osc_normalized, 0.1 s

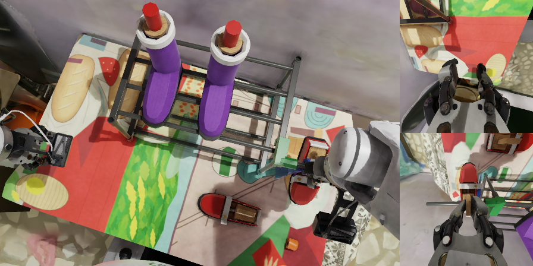R 355 -227 263, -1 -5 -100, -7 100 -5, 11. L 245 372 170, 17 -30 -94, -98 -8 -16, 39. Camera 221 -5 960, 21 7 -98, 30 -95 0

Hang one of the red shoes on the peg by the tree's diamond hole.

[0.004, -0.001, 0.000, -0.002, -0.012, 0.001, 0.49, 0.000, 0.000, 0.000, 0.000, 0.000, 0.000, 0.33]
